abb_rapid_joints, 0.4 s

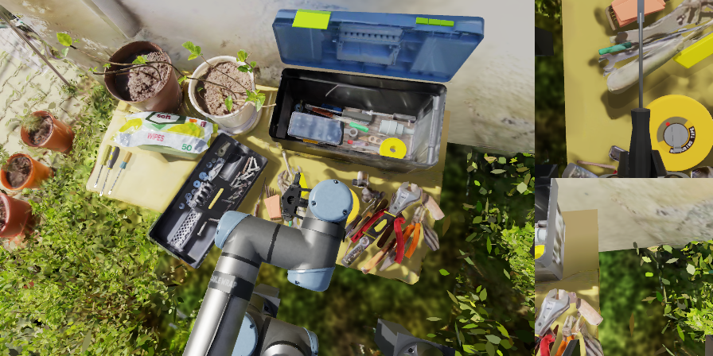R joints -71 -54 -111 -77 82 16, 379 -315 424, 49 1 -87, 1 -100 0, 88. L joints -93 -72 -121 -77 90 -92, 341 112 216, -1 0 -100, 100 -2 -1, 19. Camera 255 134 1118, 17 16 -97, 25 -96 -11
T_ROB_R: MoveAbsJ [-71.3,-53.9,-111.4,-76.9,81.6,15.6], vmax, fine, tool0;
T_ROB_R: g_MoveTo 87.6;
T_ROB_L: MoveAbsJ [-92.5,-71.7,-121.2,-77.4,89.9,-91.7], vmax, fine, tool0;
T_ROB_L: g_MoveTo 18.5;

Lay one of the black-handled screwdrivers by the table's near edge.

T_ROB_L: MoveAbsJ [-89.3,-69.5,-144.7,-55.8,89.8,-88.6], vmax, fine, tool0;
T_ROB_L: g_MoveTo 0.0;
